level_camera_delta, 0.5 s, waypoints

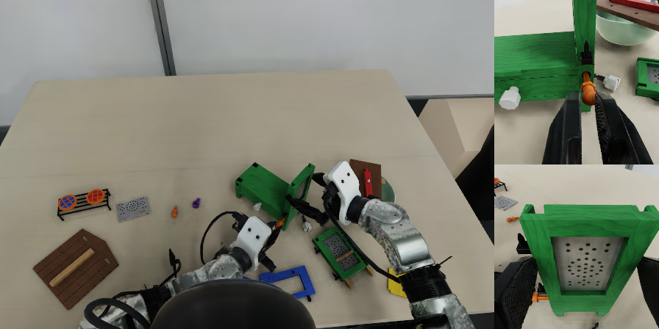R 126 537 370, -72 32 61, 65 1 76, 72. L 76 609 324, 66 20 73, 74 3 -68, 11. Camera 671, 2 78 63, 100 -2 0

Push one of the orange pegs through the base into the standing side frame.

R500500500500500500459 L508501509499501499489
